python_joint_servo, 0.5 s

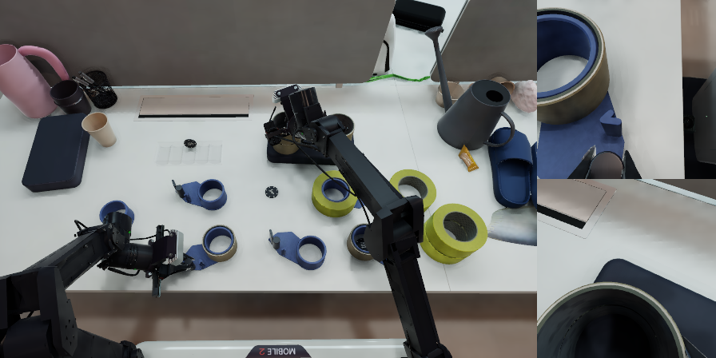R joints 25 139 133 -35 1 -1, 600 -38 132, 67 29 -68, 40 -92 0, 87. L joints 11 91 42 -46 50 99, 239 215 42, 7 -76 -64, -99 -10 1, 19. Camera -8 -1 849, 51 2 -86, 0 -100 -2
right.servo_j([0.429, 2.428, 2.316, -0.605, 0.023, -0.009])
right.gripper.move(0.087)
left.servo_j([0.191, 1.585, 0.739, -0.799, 0.879, 1.720])
left.gripper.move(0.019)

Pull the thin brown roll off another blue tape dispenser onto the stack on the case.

right.servo_j([0.452, 2.144, 1.936, -0.521, 0.017, -0.012])
right.gripper.move(0.088)
left.servo_j([0.191, 1.585, 0.739, -0.798, 0.880, 1.719])
left.gripper.move(0.006)
